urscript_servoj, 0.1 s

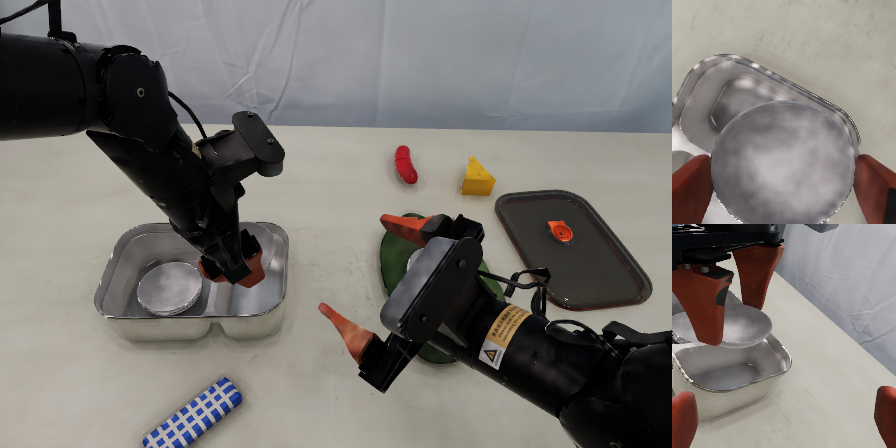R joints 41 94 -17 -7 -60 -20, 267 -37 155, 67 70 -22, 72 -57 40, 96. L joints -29 98 -66 -11 47 39, 320 95 123, 21 -24 -95, -86 -50 -6, 77. Camera -7 -6 485, 71 -1 -70, 1 -100 2
servoj([0.7132, 1.6333, -0.2915, -0.1269, -1.0481, -0.3411]) # right
rq_move(8) # right
servoj([-0.5096, 1.7070, -1.1554, -0.1894, 0.8153, 0.6836]) # left
rq_move(56) # left

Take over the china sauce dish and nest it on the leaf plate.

servoj([-0.6532, 1.6712, -1.1661, -0.1921, 0.7067, 0.5889]) # left
rq_move(87) # left
